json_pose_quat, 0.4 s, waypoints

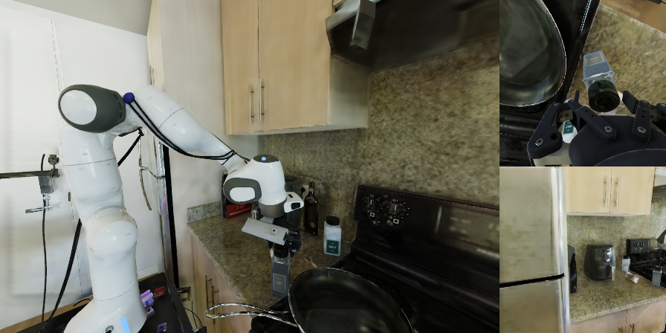R 458 -259 156, 28 7 -96, -25 97 0, 79. Camera 27 -647 530, 61 78 -14, 79 -61 -2
{"arm": {"position": [0.458, -0.259, 0.156], "rotation": [0.144, -0.127, 0.981, 0.018], "gripper": 0.079}}

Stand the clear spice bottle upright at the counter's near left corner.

{"arm": {"position": [0.457, -0.257, 0.158], "rotation": [0.150, -0.127, 0.980, 0.018]}}
